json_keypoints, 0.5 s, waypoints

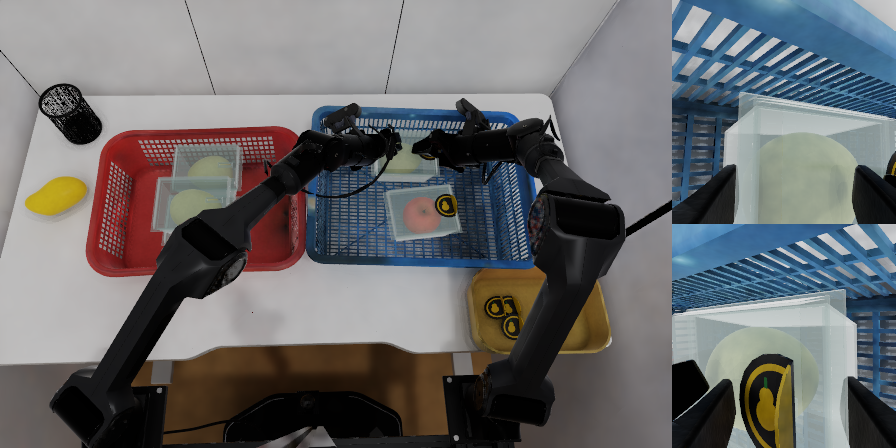R 478 -250 75, 35 61 -72, -5 -75 -66, 55. L 489 -161 75, 42 -60 -68, -2 -75 66, 58. Camera -21 -21 902, 39 -4 -92, -3 -100 3
{"right": {"points": [436.6, -322.8, 161.2, 480.1, -221.9, 100.1, 476.3, -278.0, 50.6]}, "left": {"points": [438.2, -88.4, 155.9, 487.9, -190.1, 100.3, 489.8, -131.5, 49.2]}}

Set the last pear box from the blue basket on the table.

{"right": {"points": [437.4, -319.3, 192.6, 481.2, -221.8, 128.4, 478.3, -273.1, 84.2]}, "left": {"points": [435.4, -87.7, 186.8, 484.0, -186.8, 128.0, 485.6, -133.6, 81.9]}}
